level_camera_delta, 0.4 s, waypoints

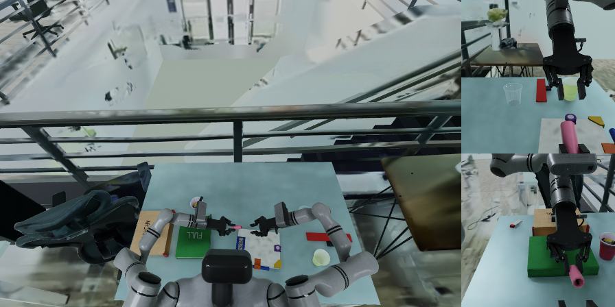R 78 1019 360, -81 59 0, 2 3 100, 30. L -22 1051 378, 92 40 -2, -2 0 -100, 18. Camera 1233, -2 78 62, 100 3 0

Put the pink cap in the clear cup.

R492488515504500503501 L500500500500500500482
